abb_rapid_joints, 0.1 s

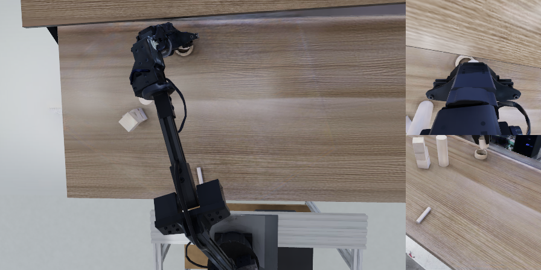R joints 18 41 -28 -16 68 8, 459 103 64, 22 -22 -95, 22 -94 27, 29. Camera 348 -3 771, -11 9 -99, -1 -100 -9
MoveAbsJ [17.7,41.5,-27.5,-16.0,67.6,7.8], vmax, fine, tool0;
g_MoveTo 28.6;

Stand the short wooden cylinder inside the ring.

MoveAbsJ [18.5,43.5,-27.8,-16.2,67.0,8.6], vmax, fine, tool0;
g_MoveTo 0.0;
